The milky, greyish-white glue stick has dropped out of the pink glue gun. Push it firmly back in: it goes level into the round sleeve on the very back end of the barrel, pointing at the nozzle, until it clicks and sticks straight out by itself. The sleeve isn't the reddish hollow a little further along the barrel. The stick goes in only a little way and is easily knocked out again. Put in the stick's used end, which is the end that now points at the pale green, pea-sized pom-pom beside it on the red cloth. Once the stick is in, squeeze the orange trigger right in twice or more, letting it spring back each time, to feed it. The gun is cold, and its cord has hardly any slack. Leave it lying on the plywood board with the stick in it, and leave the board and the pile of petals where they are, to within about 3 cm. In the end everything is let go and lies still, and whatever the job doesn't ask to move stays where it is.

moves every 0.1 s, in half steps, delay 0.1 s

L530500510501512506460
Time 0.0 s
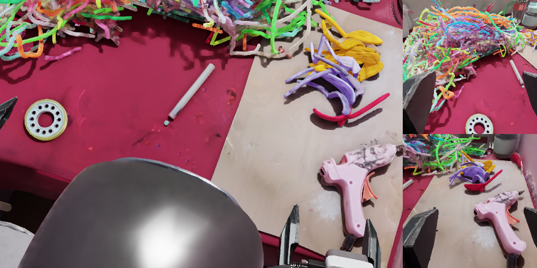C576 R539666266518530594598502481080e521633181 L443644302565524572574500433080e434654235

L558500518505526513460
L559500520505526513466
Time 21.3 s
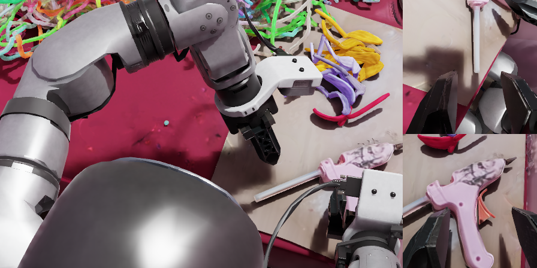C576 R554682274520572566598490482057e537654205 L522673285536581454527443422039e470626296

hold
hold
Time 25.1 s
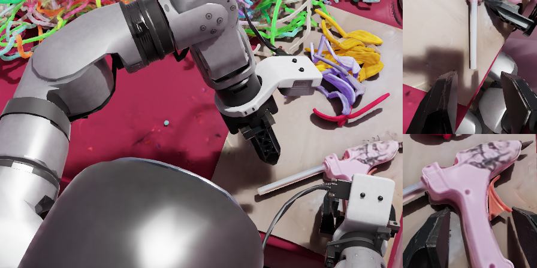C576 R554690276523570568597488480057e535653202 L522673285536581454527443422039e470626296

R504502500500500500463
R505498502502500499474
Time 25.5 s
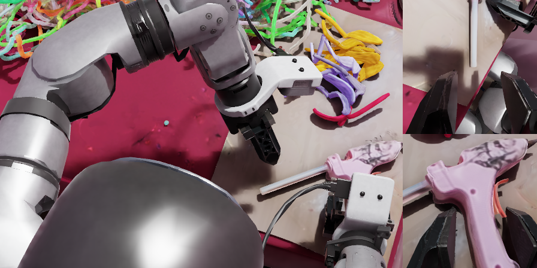C576 R554690276522570568597488480045e535653202 L522673285536581454527443422039e470626296

R505498502502502499475
R504498500
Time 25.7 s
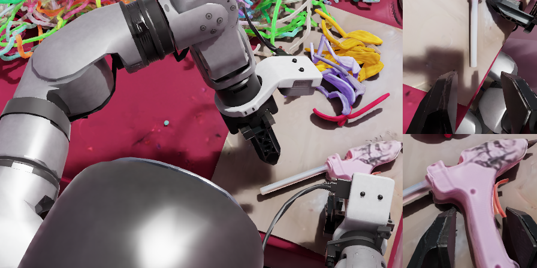C576 R554690276522570568597489480045e535653202 L522673285536581454527443422039e470626296

R504498500
R504498500
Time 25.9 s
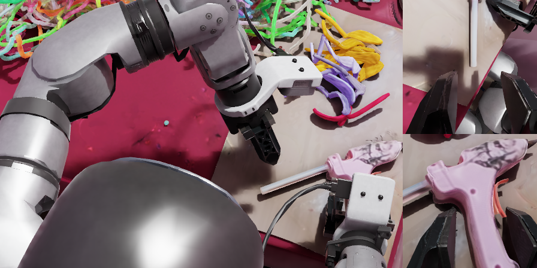C576 R554690276522570568597489480045e535653202 L522673285536581454527443422039e470626296

hold
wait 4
R501498502500500500521
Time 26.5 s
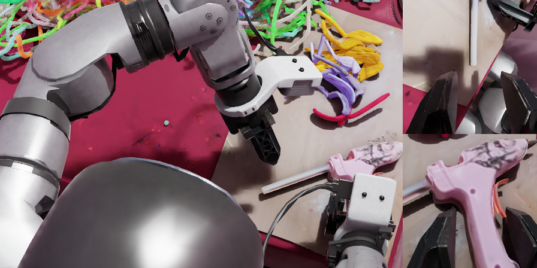C576 R554690275523570568597488480045e535653202 L522673285536581454527443422039e470626296

R499498503500500500521
R498500501500498500516
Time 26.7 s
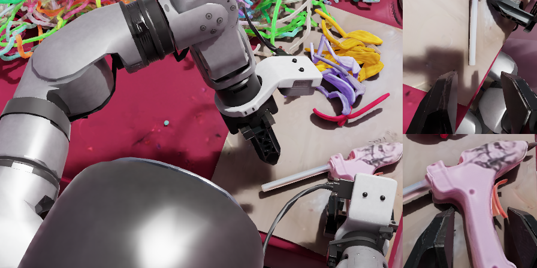C576 R555690276523569568597488479056e535653202 L522673285536581454527443422039e470626296

R494504496
R494504496
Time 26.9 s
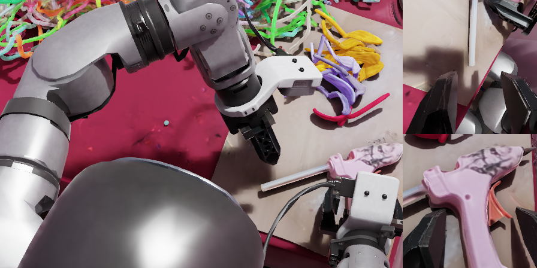C576 R555690276524569568597487479065e535653202 L522673285536581454527443422039e470626296

R495504498
R497504499
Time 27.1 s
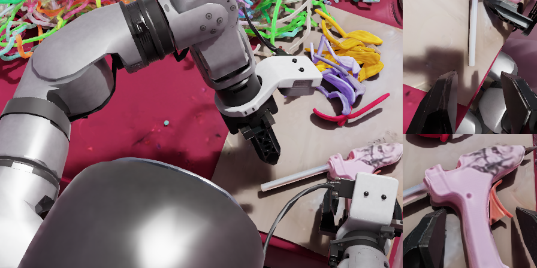C576 R555690276523569568597488480065e535653202 L522673285536581454527443422039e470626296

R496486493504500500500
R495470489511502499500
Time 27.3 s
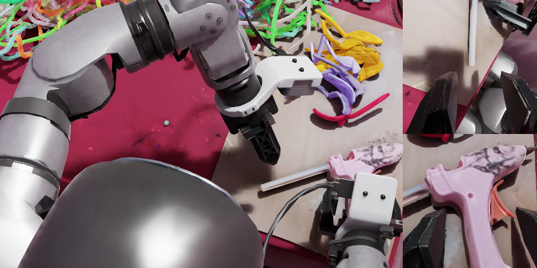C576 R555690276523569568597488480065e535653201 L522673285536581454527443422039e470626296

R495454494519502497500
R496446502527502495500
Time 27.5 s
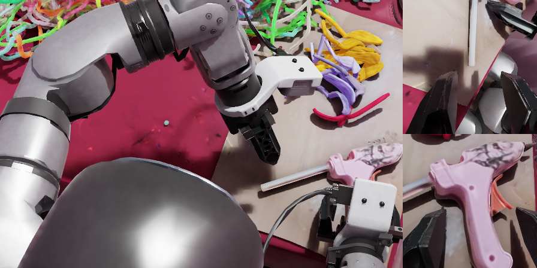C576 R554688274523568570597488479065e534652199 L522673285536581454527443422039e470626296

R496446504530502496500
R495442507532500497500
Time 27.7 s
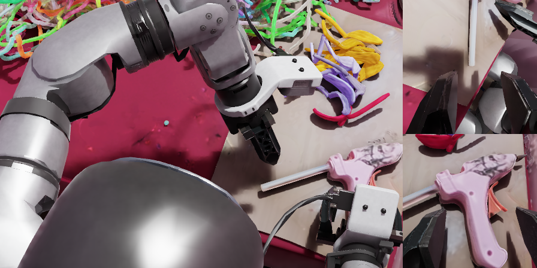C576 R553684274524563574597489478065e532650196 L522673285536581454527443422039e470626296

R494444510534500496500
R494444510537502497500
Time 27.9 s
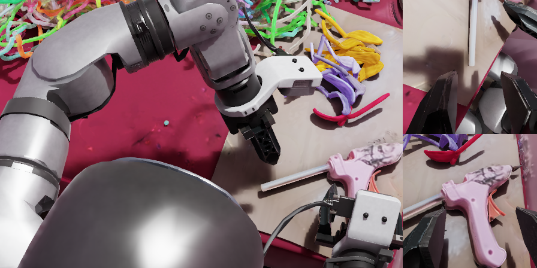C576 R552680274524556579597491477065e530649194 L522673285536581454527443422039e470626296

R496460511526502498500
R496482506513500498500
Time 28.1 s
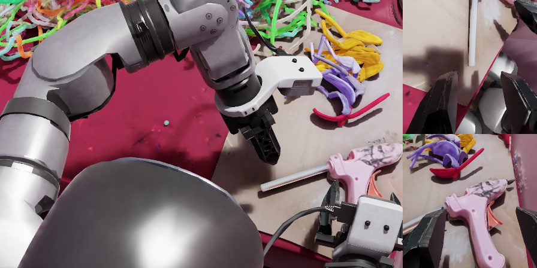C576 R552675275525547584597493475065e528647192 L522673285536581454527443422039e470626296

R499494503
hold
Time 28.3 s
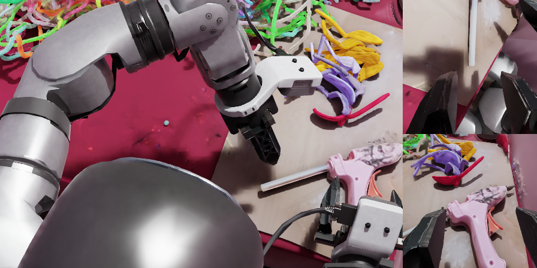C576 R552674275525545586597493475065e527647192 L522673285536581454527443422039e470626296

hold
hold
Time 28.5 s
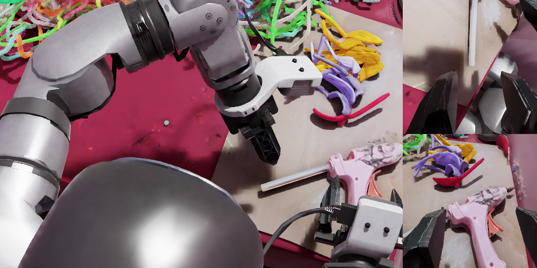C576 R552674275525544586597493475065e527647191 L522673285536581454527443422039e470626296

hold
hold
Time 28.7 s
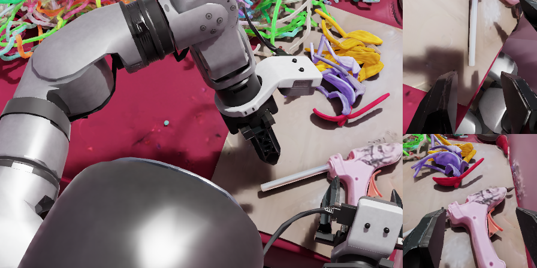C576 R552674275525544586597493475065e527647191 L522673285536581454527443422039e470626296

hold
hold
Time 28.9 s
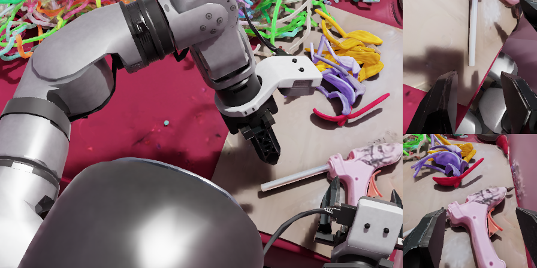C576 R552674275525544586597493475065e527647191 L522673285536581454527443422039e470626296

hold
hold
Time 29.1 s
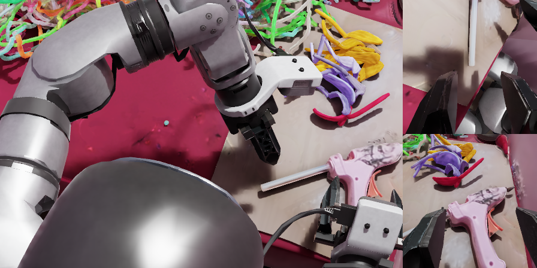C576 R552674275525544586597493475065e527647191 L522673285536581454527443422039e470626296

hold
hold
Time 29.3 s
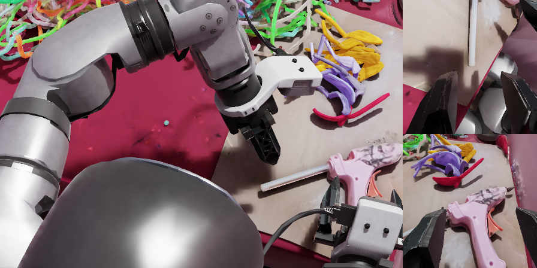C576 R552674275525544586597493475065e527647191 L522673285536581454527443422039e470626296

hold
hold
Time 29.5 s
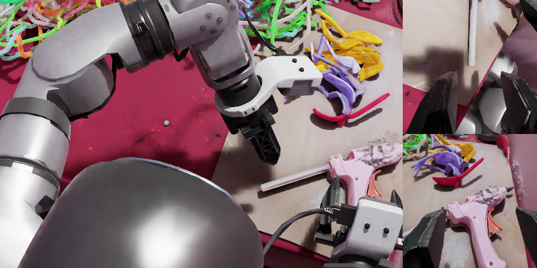C576 R552674275525544586597493475065e527647191 L522673285536581454527443422039e470626296

hold
hold
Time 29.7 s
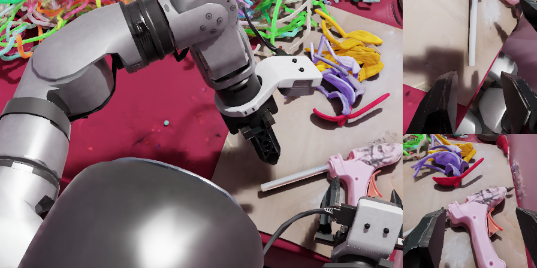C576 R552674275525544586597493475065e527647191 L522673285536581454527443422039e470626296

done
